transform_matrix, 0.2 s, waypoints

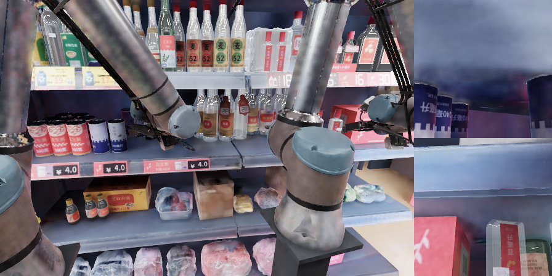R 280 -726 -207, 89 -17 -42, 19 98 0, 87. L 512 95 -220, 79 52 -32, -55 83 1, 84. Camera -330 35 30, 91 -24 -33, -25 -97 0
right matrix: -0.416 0.186 0.890 0.280 0.078 0.983 -0.168 -0.726 -0.906 0.000 -0.423 -0.207; gripper: 0.087
left matrix: -0.274 -0.551 0.788 0.512 -0.173 0.835 0.523 0.095 -0.946 0.007 -0.324 -0.220; gripper: 0.084

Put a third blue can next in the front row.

right matrix: -0.416 0.186 0.890 0.280 0.077 0.983 -0.169 -0.726 -0.906 -0.002 -0.423 -0.207; gripper: 0.088
left matrix: -0.284 -0.453 0.845 0.556 -0.138 0.892 0.431 0.054 -0.949 0.005 -0.316 -0.220
